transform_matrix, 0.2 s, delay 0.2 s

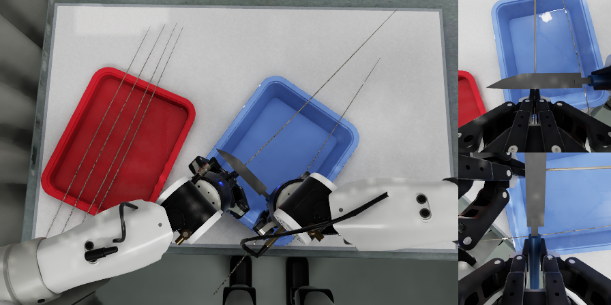R 298 34 164, 3 11 -99, 72 -69 -5, 16. L 347 114 147, 31 -30 -90, -72 -70 -2, 4. Camera 290 113 837, 15 1 -99, 2 -100 -1
right matrix: 0.694 0.719 0.033 0.298 0.713 -0.693 0.109 0.034 0.101 -0.052 -0.994 0.164; gripper: 0.016
left matrix: 0.624 -0.716 0.313 0.347 -0.650 -0.698 -0.301 0.114 0.434 -0.015 -0.901 0.147; gripper: 0.004

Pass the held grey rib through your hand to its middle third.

right matrix: 0.694 0.719 0.034 0.294 0.713 -0.693 0.109 0.036 0.102 -0.051 -0.993 0.159; gripper: 0.000
left matrix: 0.624 -0.716 0.313 0.348 -0.649 -0.698 -0.301 0.114 0.434 -0.015 -0.901 0.147; gripper: 0.000
